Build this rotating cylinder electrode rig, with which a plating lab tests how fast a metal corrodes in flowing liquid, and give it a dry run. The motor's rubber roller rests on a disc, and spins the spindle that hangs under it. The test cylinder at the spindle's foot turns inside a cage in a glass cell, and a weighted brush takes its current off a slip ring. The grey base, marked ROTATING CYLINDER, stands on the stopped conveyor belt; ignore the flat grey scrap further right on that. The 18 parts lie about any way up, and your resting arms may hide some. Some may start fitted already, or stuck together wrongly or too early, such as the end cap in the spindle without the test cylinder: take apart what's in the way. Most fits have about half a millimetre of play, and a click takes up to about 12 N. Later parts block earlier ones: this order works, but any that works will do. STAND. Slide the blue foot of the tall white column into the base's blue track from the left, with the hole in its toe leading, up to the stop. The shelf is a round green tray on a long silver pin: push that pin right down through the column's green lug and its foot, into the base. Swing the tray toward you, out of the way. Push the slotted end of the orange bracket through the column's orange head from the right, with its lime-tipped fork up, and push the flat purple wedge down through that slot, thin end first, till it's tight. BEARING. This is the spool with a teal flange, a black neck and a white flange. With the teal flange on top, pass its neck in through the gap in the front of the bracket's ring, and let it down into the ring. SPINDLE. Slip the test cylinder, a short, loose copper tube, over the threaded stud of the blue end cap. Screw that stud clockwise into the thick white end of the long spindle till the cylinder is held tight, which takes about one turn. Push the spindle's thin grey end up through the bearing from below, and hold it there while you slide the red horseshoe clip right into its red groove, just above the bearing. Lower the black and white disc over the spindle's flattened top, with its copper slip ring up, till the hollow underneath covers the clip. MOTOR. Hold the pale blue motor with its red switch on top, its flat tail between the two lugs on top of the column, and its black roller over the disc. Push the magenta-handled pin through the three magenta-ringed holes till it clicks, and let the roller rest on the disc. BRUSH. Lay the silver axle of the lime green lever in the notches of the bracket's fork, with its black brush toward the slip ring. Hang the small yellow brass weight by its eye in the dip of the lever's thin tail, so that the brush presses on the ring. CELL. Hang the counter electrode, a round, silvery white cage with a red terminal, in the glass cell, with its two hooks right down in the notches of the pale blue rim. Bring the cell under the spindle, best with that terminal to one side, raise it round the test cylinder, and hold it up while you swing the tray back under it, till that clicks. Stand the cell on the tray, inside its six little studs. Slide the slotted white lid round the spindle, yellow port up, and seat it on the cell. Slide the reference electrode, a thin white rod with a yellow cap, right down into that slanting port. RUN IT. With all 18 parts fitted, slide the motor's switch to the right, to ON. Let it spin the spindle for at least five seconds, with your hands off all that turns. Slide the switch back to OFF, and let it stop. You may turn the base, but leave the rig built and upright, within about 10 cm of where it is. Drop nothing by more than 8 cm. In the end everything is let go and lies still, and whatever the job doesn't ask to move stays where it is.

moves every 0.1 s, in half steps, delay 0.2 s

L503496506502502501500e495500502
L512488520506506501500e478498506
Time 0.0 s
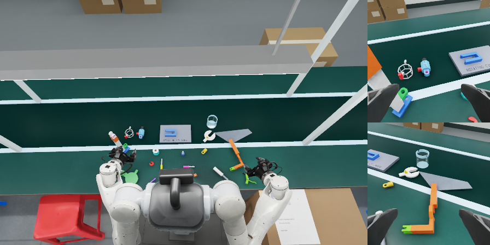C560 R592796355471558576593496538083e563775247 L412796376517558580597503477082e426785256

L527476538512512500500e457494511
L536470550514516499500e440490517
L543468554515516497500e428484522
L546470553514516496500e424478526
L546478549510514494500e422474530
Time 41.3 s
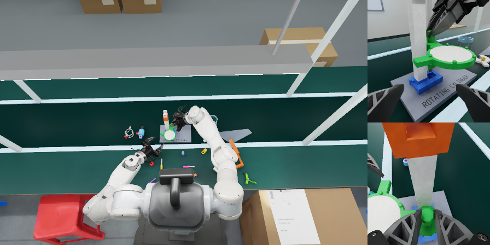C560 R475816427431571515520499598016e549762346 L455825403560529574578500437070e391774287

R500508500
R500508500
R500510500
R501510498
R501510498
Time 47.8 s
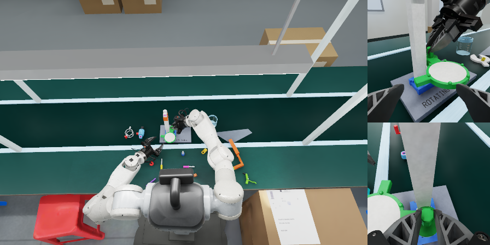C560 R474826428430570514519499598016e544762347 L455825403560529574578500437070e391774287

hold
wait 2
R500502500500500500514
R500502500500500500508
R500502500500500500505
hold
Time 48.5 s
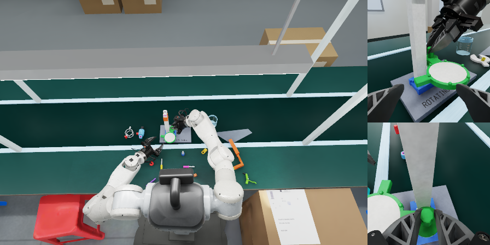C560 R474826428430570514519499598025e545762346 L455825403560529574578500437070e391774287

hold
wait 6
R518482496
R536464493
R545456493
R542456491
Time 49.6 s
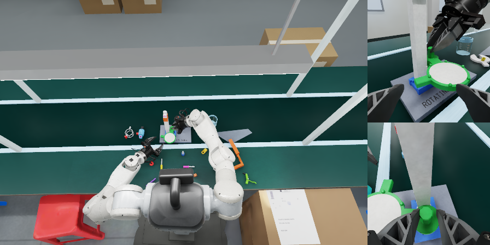C560 R478823427430570514519499598023e548763346 L455825403560529574578500437070e391774287

R523474495
R508490498
R497498496
hold
hold
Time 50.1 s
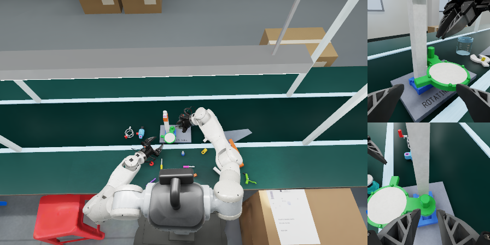C560 R483817426430570515519499598023e557764343 L455825403560529574578500437070e391774287

hold
R521502491500504500500
R538506485501510498500
R556512476502516497500
R560510469503516495500
R584516460504522493506
R599518454504528493506
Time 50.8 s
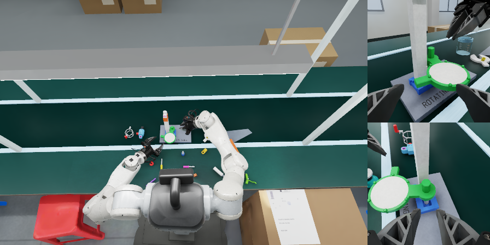C560 R494819422434572522529497596023e566768334 L455825403560529574578500437070e391774287

R610522446502530492507
R608518445502530492500
R608518445505530491505
R607520447505530491500e543508398
R610522446502530492505e533504399
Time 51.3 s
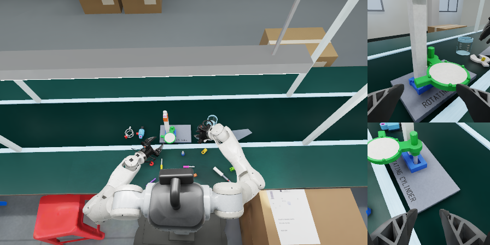C560 R522823410448575542554491584033e583772312 L455825403560529574578500437070e391774287

R612522446503530490500
R612522446503530490505
R611522445502530492500
R614522447502532492505
R614522447503532490500
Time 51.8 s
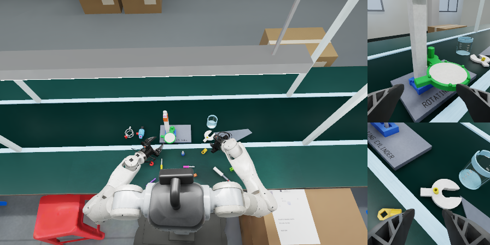C560 R550828398468576556574483566040e591771288 L455825403560529574578500437070e391774287

R612522446503532490500
R610520446502530492500
R598518451502528492500
R587516459502524492500
R559512471502516497500
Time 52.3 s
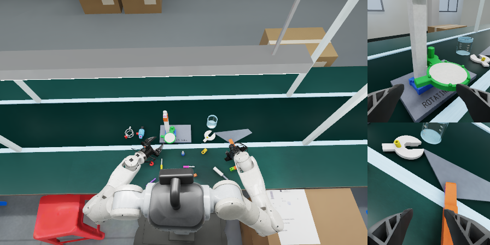C560 R579833385491576564587475542043e591768269 L455825403560529574578500437070e391774287

R546508480502512497500e485506478
R522504489501506498500e488506489
R506502497
hold
hold
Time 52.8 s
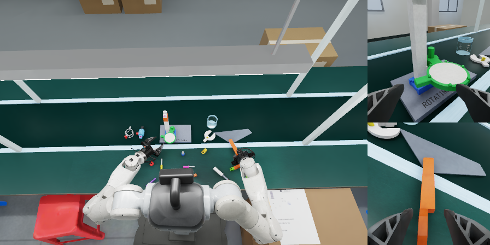C560 R588835381498576565590473535043e588769264 L455825403560529574578500437070e391774287

R500522516499500502500
R500544530498502503500
R500542530
R500530525
R500522521
R498520520
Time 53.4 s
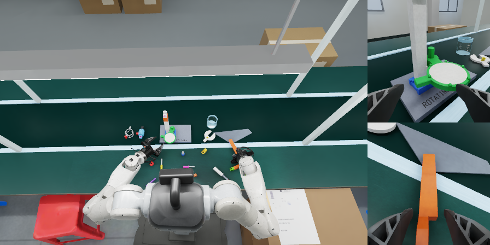C560 R588842386497576564590474534043e588771269 L455825403560529574578500437070e391774287

R498512512500500500460
R498504503500500500460
R500500500500500500471
R500502500500500500477
R500500500500500500477
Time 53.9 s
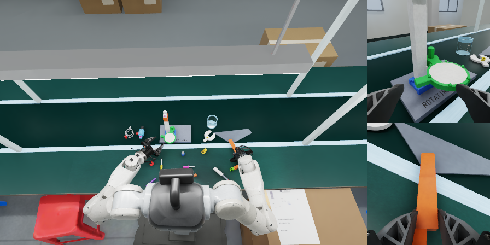C560 R588845388497576564590474534024e588773272 L455825403560529574578500437070e391774286

R500500500500500500477
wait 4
R498472499 L503492499510500503500
R498442499501498503490 L505484498518502508500
R474418506501492510490 L512480495524502514500
R453414506497488517490 L512474495530502516500
R417416509497480530490 L518464492539502520494
R396422511496474537490 L519458490548502524494
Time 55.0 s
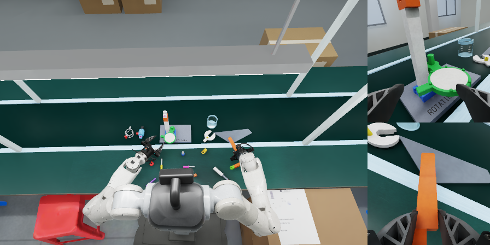C560 R582831388488577563591482539024e590770272 L456820403559521578576519438070e392774285

R388426513495474538490 L523456488550504525494
R388426513495474538490 L521454491549504527500
R388426513496472541490 L520456493549502527495
R389426514496472541490 L518458492550502525500
R390430512494474540490 L519458490550504525494
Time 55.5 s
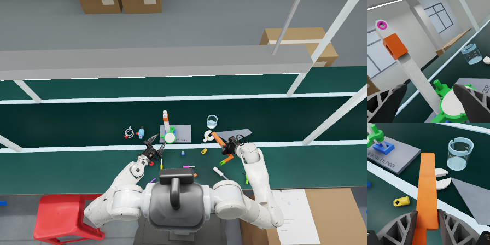C560 R553813390447568550578517560024e593769280 L461808401558498581564563456060e393776284

R389428511494474540490 L517456494549504527500
R387428510494474540490 L517456494549502527495
R386428512494474540490 L517456494550502525500
R386428512493474542490 L517458494550502525495
R387426510493472542490e465512576 L515456494551502528500
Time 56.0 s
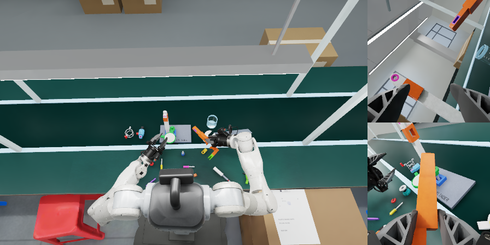C560 R523795392416545530550546573024e589772296 L466796398564476573543590492053e396778286

R387428510494472540490e459510578 L517456494551502528495
R389428511494474540490 L517456494551502528500e507502524
R401436509496478537490 L517456494550502525500
R416446508496480532490 L514454496550502525500
R440462506496486523490 L516454495551502528500
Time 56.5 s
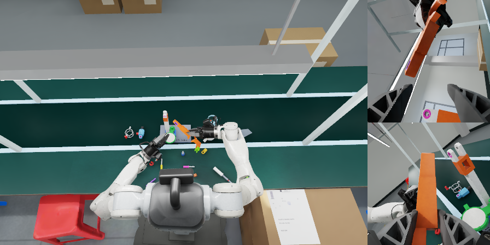C560 R495777394401512506512562577024e578776314 L471784396574463556519591536046e397778293

R459472505497490514490 L517456494551502528500
R482484504499494506490e499490518 L515462494545502522500
R493494501e511488509 L512466495539502520500
L508476498528502516500
L505484498517502510500
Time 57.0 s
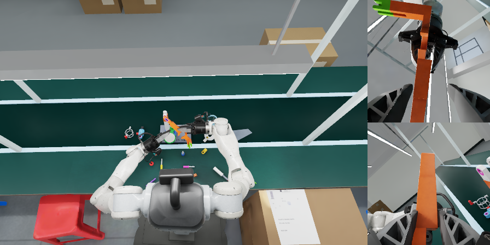C560 R486771394400500498498565576024e571777321 L475774394584461537501570571046e396776299

L504494497509500505500
hold
hold
hold
hold
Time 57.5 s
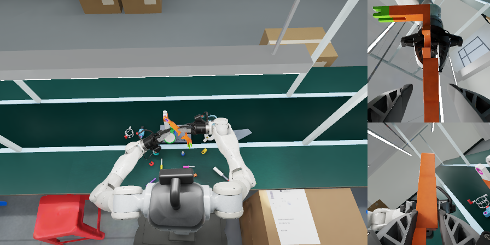C560 R486771394400500498498565576024e572776322 L476771394586462534498564577046e396775303

L523490513496506503500
L545478525495510504500
L545474522499506502500
L533486514
L519494503500500500460
L507496499500502500460
L500500500500500500468
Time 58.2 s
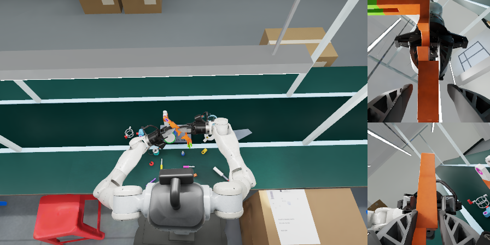C560 R486771394400500498498565576024e572776322 L485767398588464531500566575032e399776307

L500500500500500500477
L500500500500500500477
L500500500500500500477
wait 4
R500498500500500500514
R500498500500500500514
R500498500500500500512
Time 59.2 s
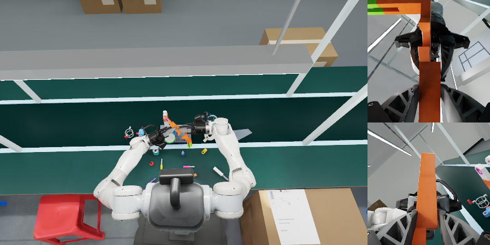C560 R486771394400500498498565576025e572776322 L485767398588464531500566575024e399776307

hold
hold
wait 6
R527502501
R552502501
R563502505
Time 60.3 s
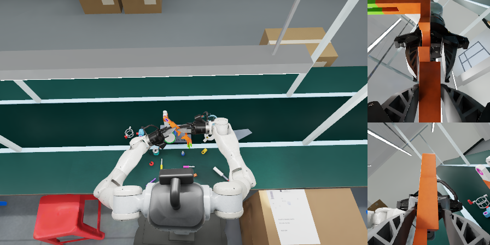C560 R487770394400500497497565576037e573775321 L485767398588464531500566575024e399776307

R560502503
R536502502
R512502502e513492498
hold
hold
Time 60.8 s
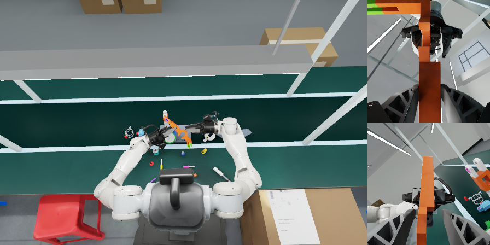C560 R498770395400499498498565576037e579773320 L485767398588464531500566575024e399776307

hold
hold
R509494475504500497520
R517484448506498494520
R526476425509496489524
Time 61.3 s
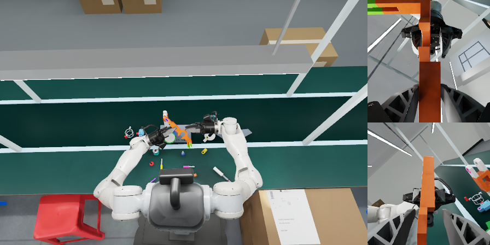C560 R499770393400501498499564577046e581771318 L485767398588464531500566575024e399776307

R528474417511494488515
R524474436523490476508 L491496479497498498490
R520476461532486463500e558432502 L484492459492494498490
R510476503537484459500e539426545 L478490440490492497490
R499486534537484459500 L475484429491492495490
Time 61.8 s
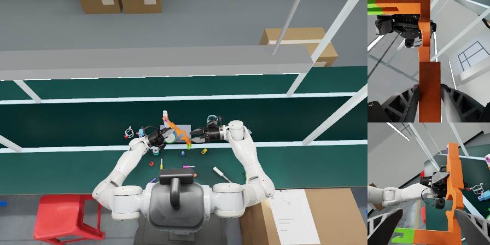C560 R505764378402520493504550586070e591765312 L483767394587465534499568573024e396775301

R492490555537484459500 L480494437479480488490
R490490568537484459500 L486504447466468483490
R482494591536484460500 L507520479460464482490
R477500608535486462500e449428600 L521526516460464482490
R469510618523490474500e434436594 L530532542461464480490
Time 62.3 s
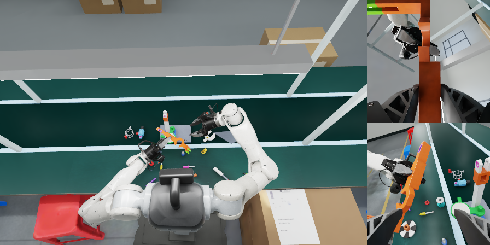C560 R504764393419558493504517598070e589750330 L478769383572468561491584554024e391773283

R468518624516494484500 L533538552461464480490
R471522610509496489500 L541542571461462480490
R475516594506498490500 L547546585462462481490
R484512566504500493500 L550546599471472486490
R488508546503500495500 L552546609478480490490
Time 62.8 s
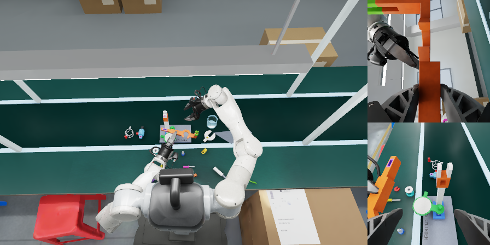C560 R497768421430571498499502600070e572738350 L487779399541487590495598517024e410785282

R496506523e483474511 L550544617485484494490
R497500505e501478503 L552544616487488495490
R506502501 L514536583490492497490e543496567
L476524548494496499490e498494536
L475512520
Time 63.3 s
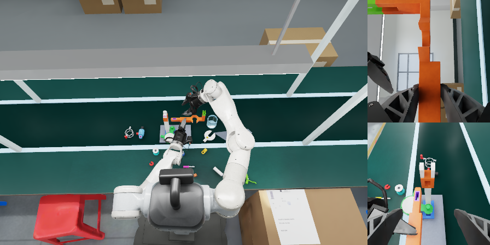C560 R495769427431573499499500600070e564732354 L498789426528497596501600503024e433792298

L493500508
hold
hold
R507492483502502508500
R515482465503504515500
R526480446502506522500
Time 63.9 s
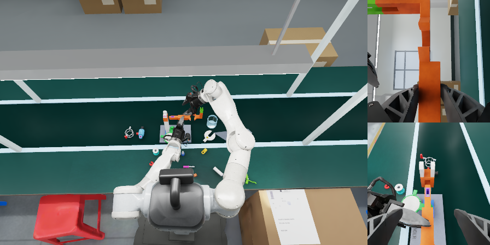C560 R495768426430571500499499600070e569734351 L495791428527498596501600501024e433791302

R524474436504508525500
R538470416506512535500
R544464396506512542500
R550498409506514547500
R546526429509516550500
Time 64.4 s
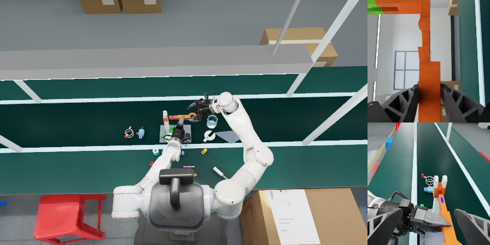C560 R505759408413548511510496599070e588745334 L495791429527498596501600502024e433791302

R541582472503516548500
R530614508502514542500
R524632531499514538500
R522630539500514537500
R518616537500512530500e421584518
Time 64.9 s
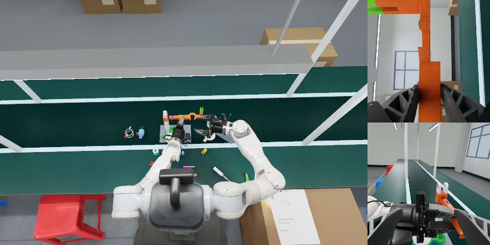C560 R513776404403506525525495597070e595758314 L495791429527498596501600502024e433791302

R517602535498510524500e417570525
R514566528501508519500
R511546522499508513500
R507520513501504507500
R502510505
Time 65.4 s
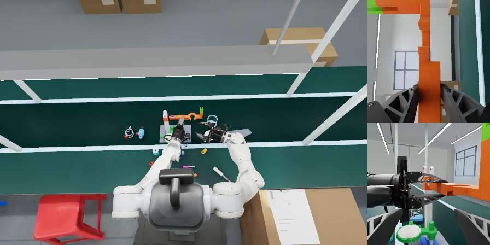C560 R516797411406486532532499595070e580773318 L495791429527498596501600502024e433791302

hold
hold
hold
hold
hold
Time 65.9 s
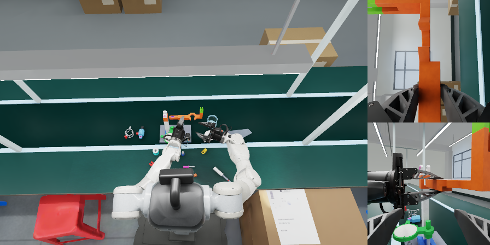C560 R517798412406485532532500595070e578773320 L495791429527498596501600502024e432791302

hold
L493498496500502500490
L488494493500504500490
L487496495
L494498499
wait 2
L496500500501500503490
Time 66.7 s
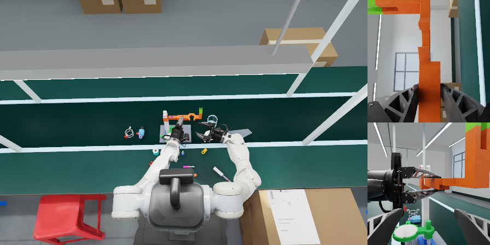C560 R517798412406485532532500595070e578774320 L494790428529498596501600502024e430791301

L494498499
L492498498
L489500499
L488502500
L488500500
L493498501
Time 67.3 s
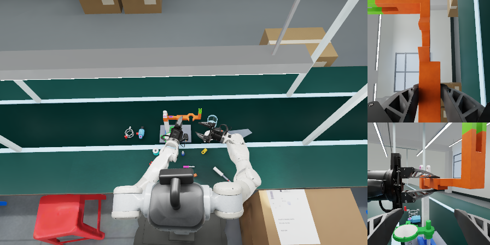C560 R517798412406485532532500595070e578774320 L492790427529498596500600502024e429791301

L491498500
L488498500
L487500499
L488500500
L493498501
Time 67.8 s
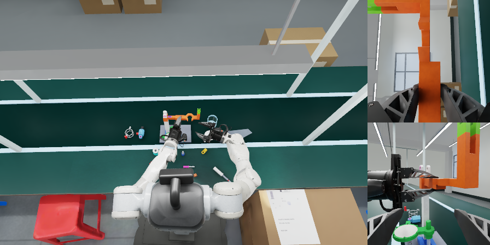C560 R517798412406485532532500595070e578774320 L490790427529498596500600502024e428791300

L491498500
L491500500
L487500499
L487500499
L491498500
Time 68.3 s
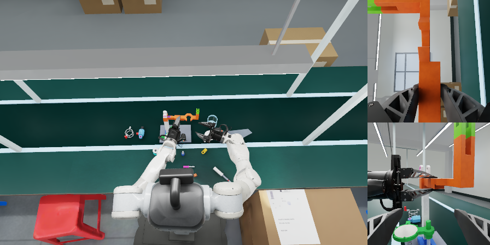C560 R517798412406485532532500595070e578774320 L488790427529498596500600502024e427791300

L490498501
L488500500
L486500501
L484500500
L500500500500500500490
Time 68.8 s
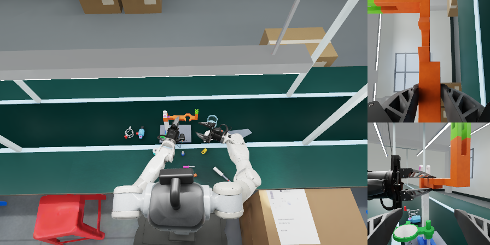C560 R517798412406485532532500595070e578774320 L487790427530498595500600502024e426791299

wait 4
L498500503
L494500506500498500490
L491500504
L487500502
L485500503
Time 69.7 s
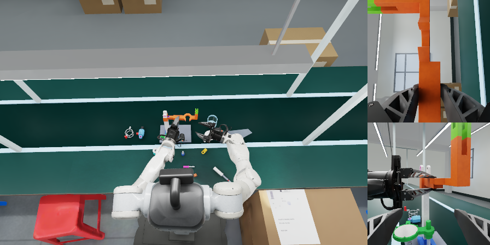C560 R517798412406485532532500595070e578774320 L487790427530498595500600502024e425791299

L483500502
L480500503
L500500500500500500490
hold
hold
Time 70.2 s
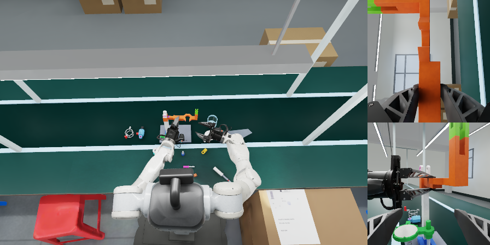C560 R517798412406485532532500595070e578774320 L487790427531498595500600502024e425790299

hold
hold
L495500502
L494500503
L489500503
L487500502
L483500502
L500500500500500500490
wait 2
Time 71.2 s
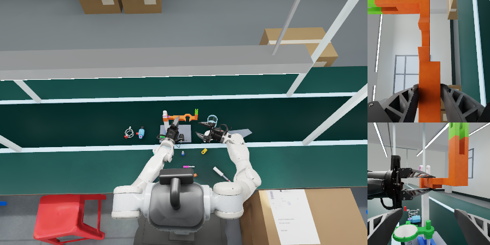C560 R517798412406485532532500595070e578774320 L487790427532498595500600502024e424790299

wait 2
L496500503
L491500504
L492500502
L494500503
L494500503
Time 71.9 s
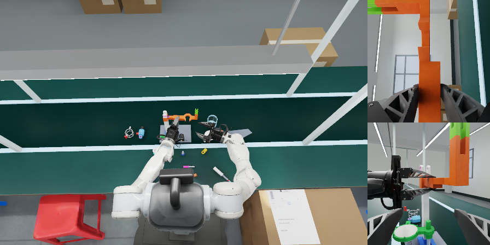C560 R517798412406485532532500595070e578773320 L487790427532498595500600502024e424790299

L494500503
L494500503
L494500503
L494500503
L494500503
L490500501
L487500502497498501490
L487500502
L487500502
L489500503
L489500503
L489500503
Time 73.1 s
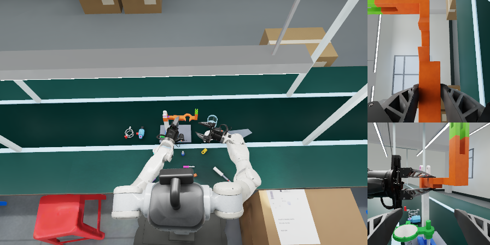C560 R517798412406485532532500595070e578773320 L487790427533500595500600500024e424790299

L489500503
L489500503
L489500503
L487500507502498501490
L486500508503498499490
L487500507
L486502504
L486502504
L488500505
L488500505
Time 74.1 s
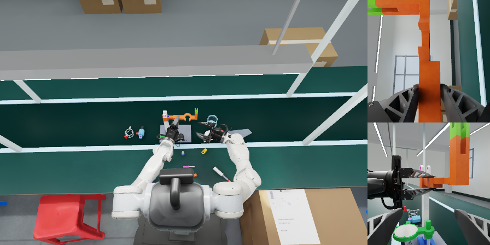C560 R517798412406485532532500595070e578773320 L487790427533498594501600502024e424790300

L486502504
L486502504
L488502505
L490502506499494502490
L493502508498492503490
L496502507498492503490
L509500500
L509500500
L504500500
hold
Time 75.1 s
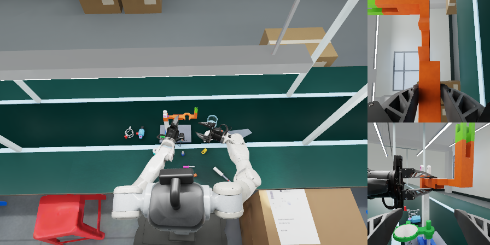C560 R517798412406485532532500595070e578773320 L486790429528500596499600501024e426790300

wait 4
L498500499
L494500499500498500490
L493500501
L490500501
L487500502
